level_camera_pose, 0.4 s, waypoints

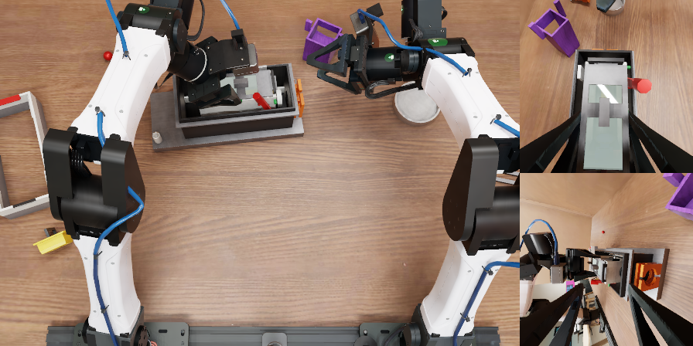R 112 729 436, -91 39 16, 41 91 10, 60. L -41 766 415, 57 82 6, 12 -1 -99, 56. Camera 895, 1 95 31, 100 -1 0
R528682359409539516541591510060 L490692354557582506512499401056

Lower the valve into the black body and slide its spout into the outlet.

R528682359410539516541590510060 L490691354557582506511499401015
